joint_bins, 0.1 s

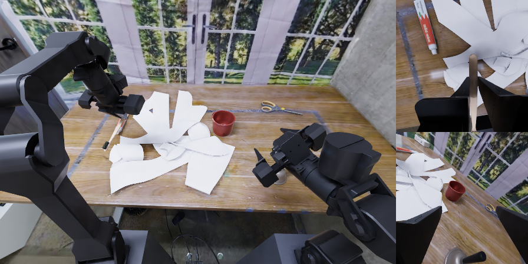R joints 22 28 22 -12 3 -29, 250 -161 188, 90 30 -31, 42 -77 47, 86. L joints 9 101 98 -75 4 18, 364 294 176, 21 -3 -98, -17 -99 0, 10. Camera -52 28 541, 69 2 -72, 2 -100 -1

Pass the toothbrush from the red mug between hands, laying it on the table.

115 127 130 122 127 150 254 142 137 135 127 129 133 0
